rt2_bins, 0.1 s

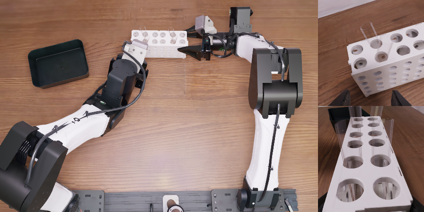R 476 -78 72, 9 98 -15, 100 -9 -1, 52. L 406 62 126, 86 -18 -47, -28 -95 -16, 36. Camera 44 -11 906, 26 1 -97, -1 -100 -1

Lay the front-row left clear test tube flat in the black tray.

0 128 128 128 128 128 128 226 128 126 128 129 127 127 159
